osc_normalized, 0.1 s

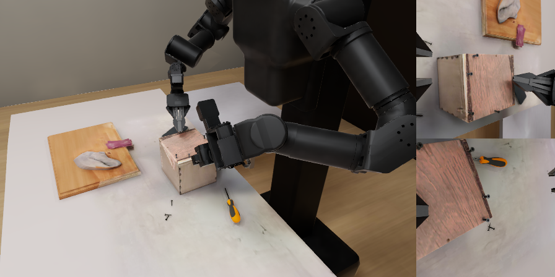R 236 -152 188, 22 60 -77, 93 -36 -1, 0. L 273 96 223, -2 -74 -67, -100 3 0, 25. Camera 597 752 749, -39 -75 -53, -89 47 0

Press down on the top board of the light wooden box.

[-0.003, 0.011, -0.015, 0.000, 0.000, 0.000, 1.00, -0.059, -0.081, -0.012, 0.000, 0.000, 0.000, 0.56]
